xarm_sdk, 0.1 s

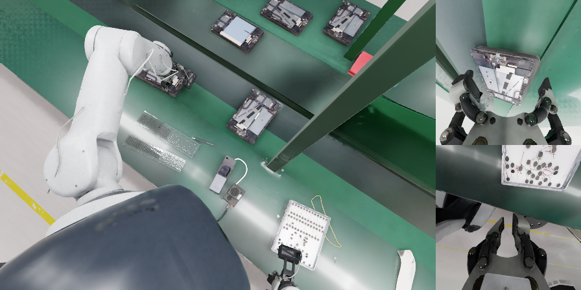R 271 -272 122, 13 11 -98, 64 -77 0, 17. L 332 635 51, 18 14 -97, -83 -50 -23, 121. Camera 199 14 1029, 14 24 -96, 85 -52 0
right.set_servo_cartesian([271.1, -272.1, 121.9, -179.8, -10.1, 39.8])
right.set_gripper_position(118)
left.set_servo_cartesian([332.3, 635.0, 50.5, -166.9, 1.3, -58.6])
left.set_gripper_position(850)

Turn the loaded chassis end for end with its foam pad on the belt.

right.set_servo_cartesian([271.3, -272.1, 121.8, -179.9, -10.2, 39.8])
right.set_gripper_position(122)
left.set_servo_cartesian([331.4, 636.2, 37.9, -167.6, 2.2, -60.0])
